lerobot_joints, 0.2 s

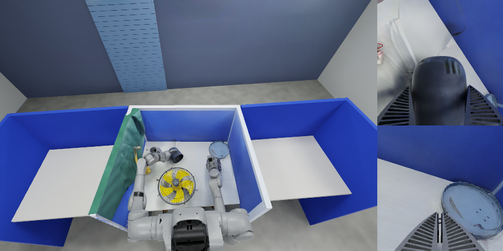R joints -80 4 -5 -110 -24 -48 9, 604 -209 65, 80 -4 -60, 12 -97 23, 5. L joints 48 19 7 -71 -104 49 45, 650 127 71, 49 -46 -74, 43 -61 66, 101. Camera -115 -13 1421, 63 -1 -77, -5 -100 -3
{"right_j1.pos": -79.5, "right_j2.pos": 4.3, "right_j3.pos": -4.8, "right_j4.pos": -110.4, "right_j5.pos": -24.0, "right_j6.pos": -47.5, "right_j7.pos": 9.1, "right_grip.pos": 4, "left_j1.pos": 47.9, "left_j2.pos": 19.0, "left_j3.pos": 7.2, "left_j4.pos": -71.4, "left_j5.pos": -104.1, "left_j6.pos": 49.5, "left_j7.pos": 44.9, "left_grip.pos": 85}

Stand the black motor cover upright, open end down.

{"right_j1.pos": -68.7, "right_j2.pos": 5.2, "right_j3.pos": 2.2, "right_j4.pos": -99.0, "right_j5.pos": -19.3, "right_j6.pos": -47.1, "right_j7.pos": 11.0, "right_grip.pos": 0, "left_j1.pos": 48.1, "left_j2.pos": 19.1, "left_j3.pos": 7.2, "left_j4.pos": -71.6, "left_j5.pos": -104.1, "left_j6.pos": 49.5, "left_j7.pos": 44.8, "left_grip.pos": 80}
